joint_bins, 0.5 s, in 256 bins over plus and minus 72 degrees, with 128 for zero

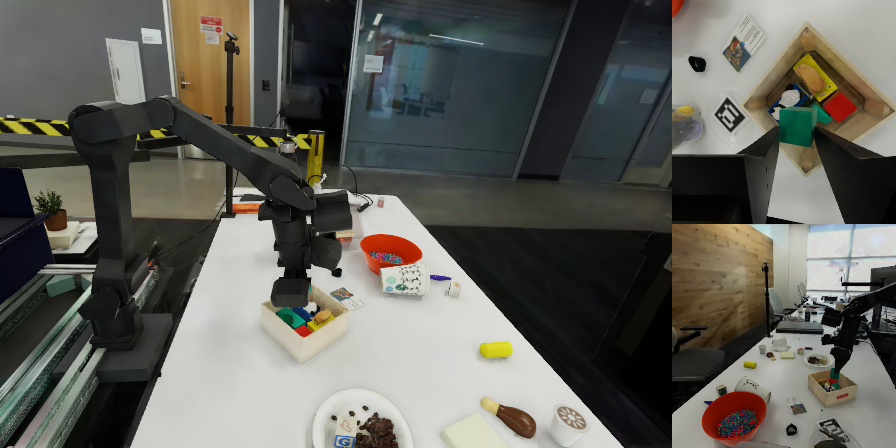R joints -2 95 66 -52 -15 9, 327 34 110, 18 25 -95, -15 -95 -28, 27. Camera 276 -506 499, 18 89 -41, 98 -15 11

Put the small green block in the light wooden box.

126 127 127 128 128 126 50
